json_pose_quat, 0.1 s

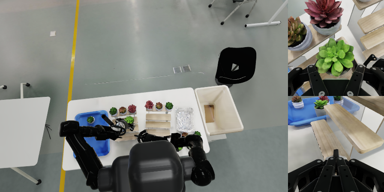R 263 77 68, 30 82 -49, 94 -34 1, 0. L 342 121 193, 41 -26 -88, -51 -86 1, 68. Camera 24 4 1356, 41 0 -91, -4 -100 -1
{"right": {"position": [0.263, 0.077, 0.068], "rotation": [0.287, -0.706, -0.496, -0.417], "gripper": 0.000}, "left": {"position": [0.342, 0.121, 0.193], "rotation": [0.071, 0.934, -0.255, 0.239], "gripper": 0.068}}

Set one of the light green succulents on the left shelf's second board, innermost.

{"right": {"position": [0.264, 0.075, 0.066], "rotation": [0.282, -0.709, -0.496, -0.415]}, "left": {"position": [0.349, 0.120, 0.189], "rotation": [0.070, 0.934, -0.253, 0.244], "gripper": 0.057}}
